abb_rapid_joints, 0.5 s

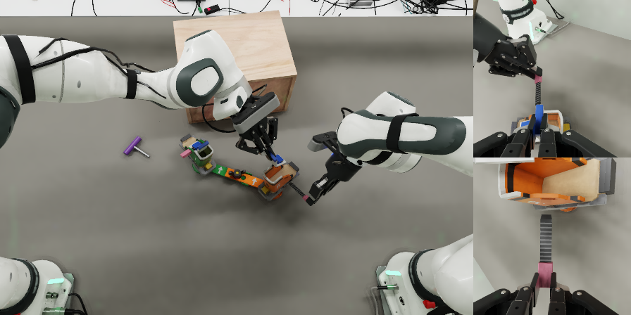R joints 29 -11 6 -160 50 130 -39, 204 -239 115, -41 42 -81, 44 -69 -58, 17. L joints -9 45 -52 -96 -17 130 104, 306 -117 199, -53 -49 -69, -61 78 -9, 9. Camera -60 -3 1028, 40 -3 -92, -3 -100 2
T_ROB_R: MoveAbsJ [28.6,-11.0,6.2,-159.6,50.2,129.8,-38.7], vmax, fine, tool0;
T_ROB_R: g_MoveTo 17.0;
T_ROB_L: MoveAbsJ [-9.4,44.5,-52.1,-95.6,-16.8,129.9,103.6], vmax, fine, tool0;
T_ROB_L: g_MoveTo 9.4;

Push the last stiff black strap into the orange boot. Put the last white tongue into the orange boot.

T_ROB_R: g_MoveTo 0.4;
T_ROB_L: MoveAbsJ [-11.3,50.6,-52.2,-91.9,-17.9,130.6,104.7], vmax, fine, tool0;
T_ROB_L: g_MoveTo 0.2;
